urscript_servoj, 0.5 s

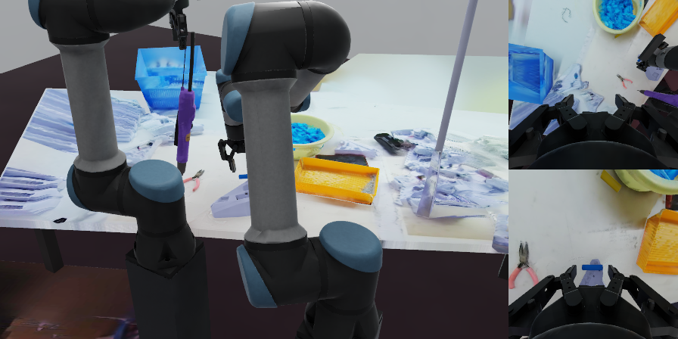R joints -139 -66 105 -126 -98 21, 364 213 61, 5 -14 -99, 33 -93 15, 65. L joints -164 -88 85 -88 -90 56, 456 498 369, 1 1 -100, -65 -76 -1, 85. Camera -682 -410 794, 74 42 -52, 49 -87 0
servoj([-2.4319, -1.1505, 1.8331, -2.2055, -1.7087, 0.3726]) # right
rq_move(60) # right
servoj([-2.8657, -1.5313, 1.4839, -1.5371, -1.5665, 0.9834]) # left
rq_move(0) # left

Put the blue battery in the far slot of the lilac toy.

servoj([-2.4304, -1.1360, 1.8494, -2.2312, -1.7120, 0.3719]) # right
rq_move(72) # right
